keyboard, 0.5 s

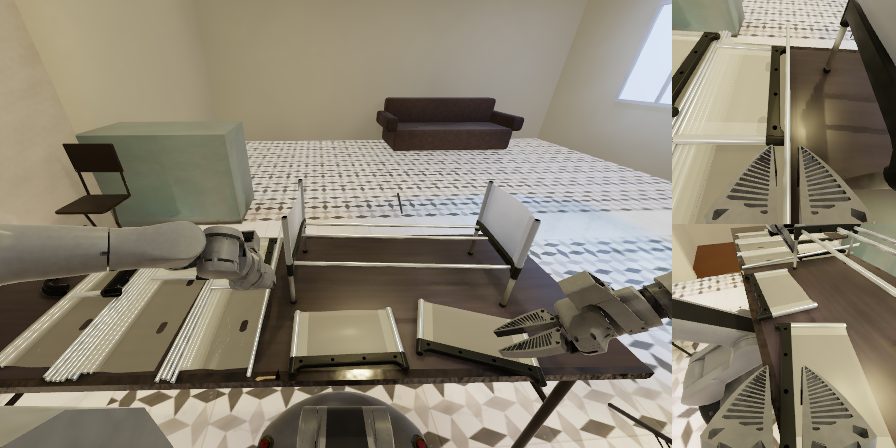R 367 511 379, -69 69 20, 28 0 96, 40. L -204 549 594, 0 79 61, 100 -3 5, 29. Base. Camera 596, 0 50 87, 100 -1 0

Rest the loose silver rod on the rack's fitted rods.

R> z2 L> d3 f23
